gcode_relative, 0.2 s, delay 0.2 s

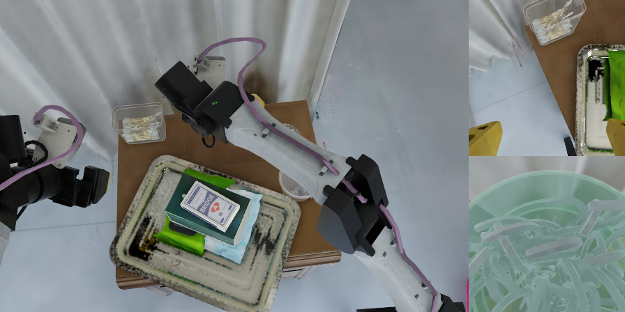R 463 57 131, 64 -1 -77, -8 -100 -5, 56. L 298 299 201, 49 -18 -85, -34 -94 0, 86. Camera 16 26 847, 41 -1 -91, -7 -100 -2

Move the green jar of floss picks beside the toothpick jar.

T1 G91 G1 X-0.8 Y-1.2 Z-24.9 A-0.3 B0.3 C0.3 S50.9
T2 G91 G1 X0.0 Y0.0 Z0.0 A0.0 B0.0 C0.0 S86.7
